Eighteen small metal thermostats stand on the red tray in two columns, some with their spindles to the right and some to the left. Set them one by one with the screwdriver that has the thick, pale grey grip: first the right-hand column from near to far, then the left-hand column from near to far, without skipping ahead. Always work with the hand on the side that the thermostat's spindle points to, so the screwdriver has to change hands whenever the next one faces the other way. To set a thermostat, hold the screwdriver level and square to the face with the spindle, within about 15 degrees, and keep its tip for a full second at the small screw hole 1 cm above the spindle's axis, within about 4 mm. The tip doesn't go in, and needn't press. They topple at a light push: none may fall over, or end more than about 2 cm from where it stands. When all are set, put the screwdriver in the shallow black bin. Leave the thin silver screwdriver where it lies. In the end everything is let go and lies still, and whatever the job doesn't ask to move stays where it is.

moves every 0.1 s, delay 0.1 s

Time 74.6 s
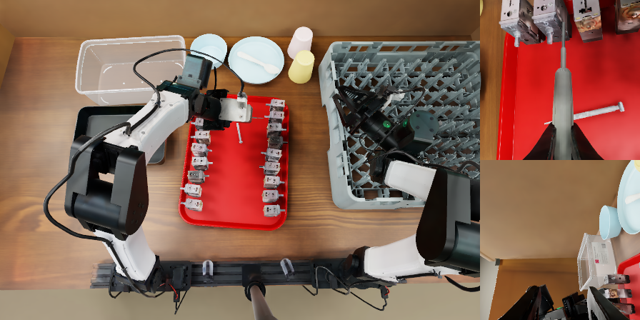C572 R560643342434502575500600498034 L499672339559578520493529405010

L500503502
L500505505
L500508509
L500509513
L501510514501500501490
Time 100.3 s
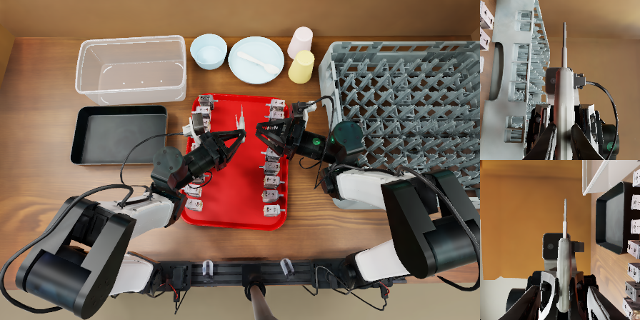C572 R511646317405501531500600499034 L504647315581501559500400503011

hold
hold
hold
hold
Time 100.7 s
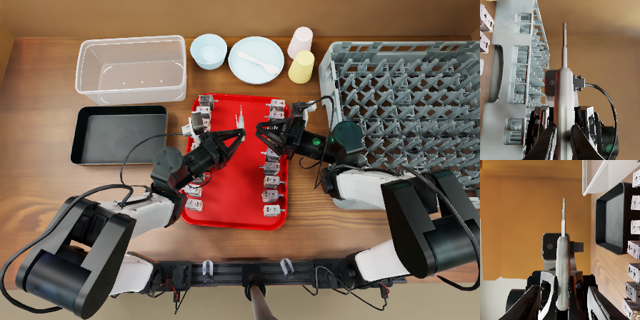C572 R511646317405501531500600499034 L504647315580501560500400503011

R495500503
R490500505
R483498511501499500500
R477494518503500501500
R478492520504500501500
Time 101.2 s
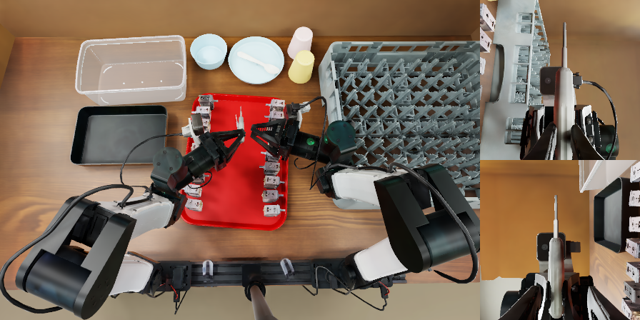C572 R506647319404501529501600498034 L504647315580502560500400503011

R481493518503501500500
R489492514503502500500
R493492511503502500500
R497494508503501500489
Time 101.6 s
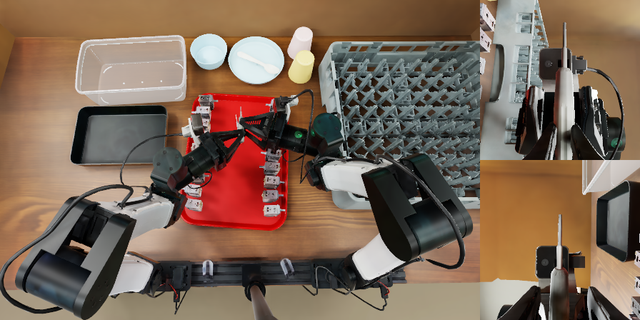C572 R502647321404501529501600498034 L504647315580502560500400503011

R498495507502501500489
R499495506502500500495
R499495506
R498495506
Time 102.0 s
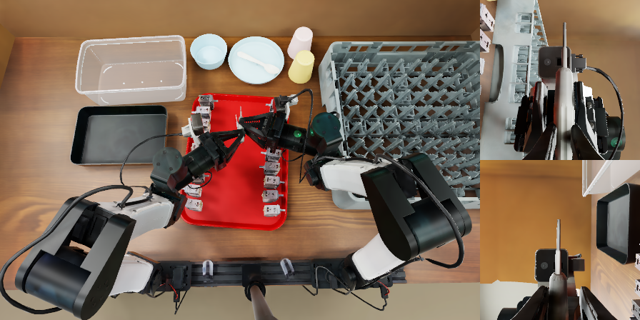C572 R501647322405501530501600498024 L504647315580501560500400503011

R499496504
R500498502502500500476
R500499501501500500476
R500499501501500500490
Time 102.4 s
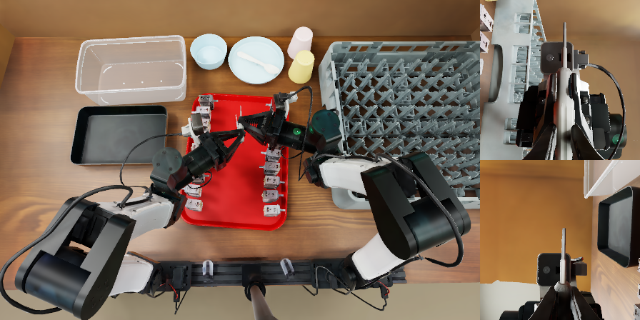C572 R501646323405501530501600500010 L504647315580501560500400502011

R500499501501500500490
R500499500501500500490
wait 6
L500501500500500500525
L500501500500500500525
L500501500500500500517
hold
